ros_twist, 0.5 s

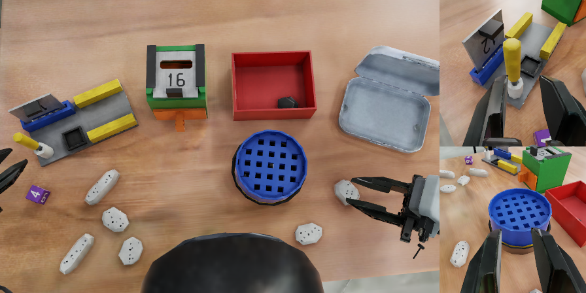R 175 -182 157, 38 87 -32, 91 -41 -3, 24. L 260 345 94, 71 -53 -45, -61 -79 -3, 27. Camera 113 16 689, 25 -1 -97, -4 -100 0

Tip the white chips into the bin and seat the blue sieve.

right_twist: {linear: {x: 0.008, y: 0.054, z: -0.018}, angular: {x: -0.07, y: 0.02, z: 0.20}}
right_gripper: {position: 0.024}
left_twist: {linear: {x: -0.038, y: -0.012, z: 0.004}, angular: {x: 0.04, y: -0.06, z: -0.20}}
left_gripper: {position: 0.028}
